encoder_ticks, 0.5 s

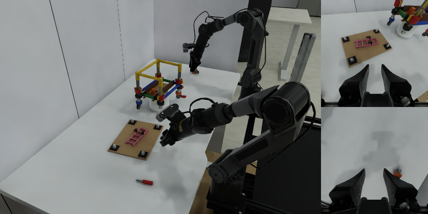R joints -22 95 -61 16 52 -56, 324 -392 80, 24 14 -96, 41 -91 -3, 47. L joints -22 59 -13 -46 5 41, 225 205 70, 62 -32 -71, -35 -93 11, 32. Camera -31 842 643, 34 -77 -55, -91 -41 0
1802,3127,1352,2234,2637,1407,47,1803,2718,1895,1529,2100,2520,32

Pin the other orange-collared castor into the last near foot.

1773,3156,1315,2146,2612,1546,48,2060,2641,1905,1621,2265,2529,32
